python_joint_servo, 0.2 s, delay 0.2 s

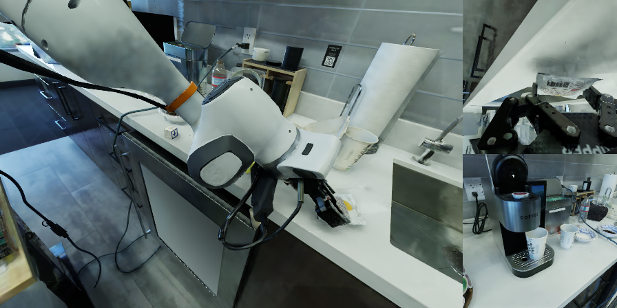R joints -48 62 -5 -73 -2 186 7, 564 -714 31, 45 -63 -63, 81 58 0, 72. Camera 207 -676 326, 66 47 -58, 63 -77 10
arm.servo_j([-0.844, 1.079, -0.089, -1.279, -0.027, 3.252, 0.121])
arm.gripper.move(0.072)

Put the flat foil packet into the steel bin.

arm.servo_j([-0.890, 0.659, 0.097, -1.748, -0.077, 3.215, 0.062])
arm.gripper.move(0.058)
